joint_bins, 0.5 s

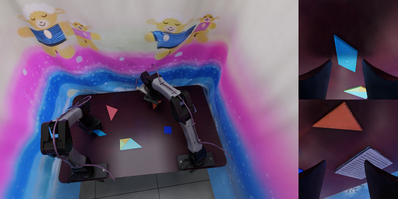R joints 28 130 113 -69 9 -29, 397 -149 75, 13 -12 -98, 83 -53 17, 65. L joints 0 96 52 -47 1 -51, 243 282 22, 0 -1 -100, 78 -62 0, 51. Camera -162 -41 1000, 53 -3 -85, -10 -100 -2

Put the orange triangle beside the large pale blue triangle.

128 128 129 124 116 56 193 128 128 128 128 128 128 149
